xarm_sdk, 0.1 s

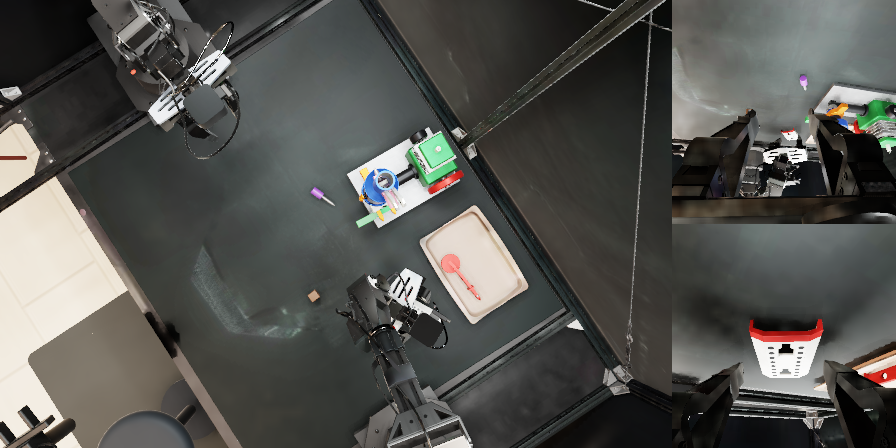R 146 -248 26, 31 -57 -76, 89 46 1, 67. L 40 246 200, 9 -57 -81, 99 17 -1, 44. Camera 92 -31 1059, 2 3 -100, 84 -55 0
right.set_servo_cartesian([146.4, -248.0, 25.7, 179.4, 40.4, 117.2])
right.set_gripper_position(845)
left.set_servo_cartesian([39.6, 245.7, 199.7, -179.5, 35.6, 100.2])
left.set_gripper_position(560)

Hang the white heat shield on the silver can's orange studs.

right.set_servo_cartesian([150.2, -251.8, 16.9, 179.7, 40.4, 117.1])
right.set_gripper_position(850)
left.set_servo_cartesian([39.5, 245.7, 199.7, -179.5, 35.6, 100.2])
left.set_gripper_position(572)
